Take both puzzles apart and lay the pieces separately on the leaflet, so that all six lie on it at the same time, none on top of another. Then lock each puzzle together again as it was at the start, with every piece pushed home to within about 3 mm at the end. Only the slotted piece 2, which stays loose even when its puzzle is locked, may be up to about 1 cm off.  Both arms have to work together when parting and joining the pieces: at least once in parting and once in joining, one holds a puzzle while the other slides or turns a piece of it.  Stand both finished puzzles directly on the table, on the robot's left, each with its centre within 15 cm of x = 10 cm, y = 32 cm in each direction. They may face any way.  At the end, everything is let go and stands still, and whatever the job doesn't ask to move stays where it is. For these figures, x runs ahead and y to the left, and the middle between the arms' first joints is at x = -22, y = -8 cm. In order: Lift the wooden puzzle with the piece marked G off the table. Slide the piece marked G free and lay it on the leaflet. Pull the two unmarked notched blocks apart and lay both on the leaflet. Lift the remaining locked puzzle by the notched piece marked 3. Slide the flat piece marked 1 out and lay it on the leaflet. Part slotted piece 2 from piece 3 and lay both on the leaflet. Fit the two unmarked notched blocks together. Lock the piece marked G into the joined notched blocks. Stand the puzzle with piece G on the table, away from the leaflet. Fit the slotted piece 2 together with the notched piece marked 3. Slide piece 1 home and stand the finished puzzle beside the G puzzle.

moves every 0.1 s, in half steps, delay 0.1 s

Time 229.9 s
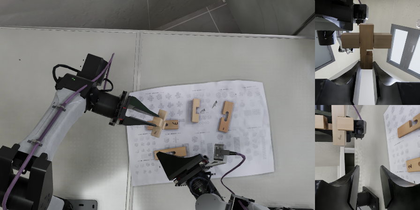C580 R502730260450524583540592498036 L495708276592525470532498595019

R589486579521542457500 L493524489493502509490
R583480577521540457500 L493524489491502509490
R575470576524538459500 L491524487489502509490
R569462577526538461500 L491524487489502507490
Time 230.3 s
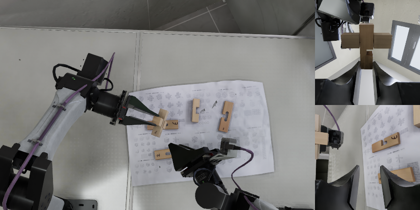C580 R510736266462533586564577499036 L495706276593521469532495595019

R565460577526536459500 L489524487489500507490
R563460576523536457500 L489524489489500509490
R559462576523536455500 L489524489487500511490
R559468574521536453500 L489528489487500511490
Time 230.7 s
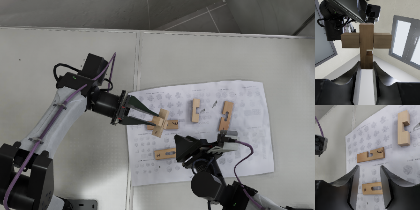C580 R514737273472538588581559500036 L495704276594517469532495594019

R558474572521536451500 L491530489487500513490
R556472572521534449500 L491532491490500515490
R554470568521534449500 L491534491490500517490
R554468566519532452500 L491536491490500517490
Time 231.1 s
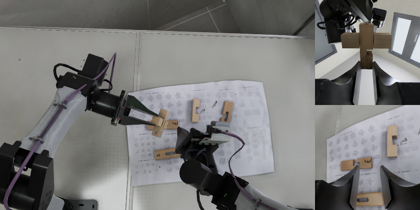C580 R516741278484544589594535499036 L495704276594515469532495595019

R553474559519532458500 L491536491490500517490
R554476552518530464500 L491536491490500517490
R551478545519530472500 L491536491490500517490
R545464541522530483500 L491536491490500517490
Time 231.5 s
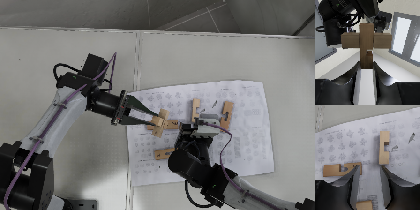C580 R518745281494549587599514499036 L495704276594514469532495595019

R541460542525530491500 L491534491492502517490
R537458540526528495500 L493532489492502517490
R535462540526528495500 L493532491492502517490
R535462540526528495500 L493530489494502517490
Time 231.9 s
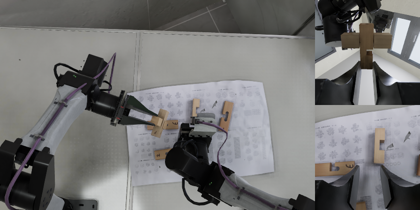C580 R520748281497551586600508499036 L495704276594514469532497595019

R533456543526528497500 L493530491494502517490
R531452543528528499500 L493530491494500517490
R529450543528528501500 L495530492494500517490
R529450541528528501500 L495530491494500517490
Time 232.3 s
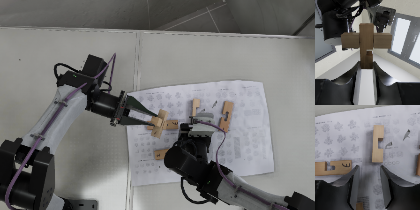C580 R520750281498552586600505499036 L495704276594514468532497595019

R529446543528528503500 L495530491496502517490
R527444543530528503500 L495530491496502517490
R527444543530528503500 L495530491496502517490
R527444543530528503500 L495530491496502517490
R527444543531528505500 L495530491496502517490
R527442541531528505500 L495530491496502517490
R527442541531528505500 L495530491496502517490
R527442541531528505500 L495530491496502517490
R527442541529528505500 L495528491496502517490
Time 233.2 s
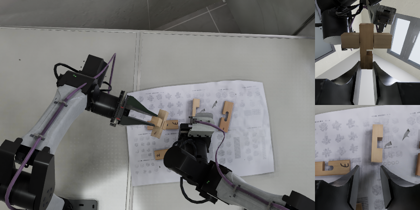C580 R521750281499552586600504498036 L494705276594515468532498595019

R527444541529526505500 L495526492498500514490
R525446540529526505500 L495520494497500510490
R524448536527524505500 L497516494497500508490
R524448536527524505500 L497514494497500506490
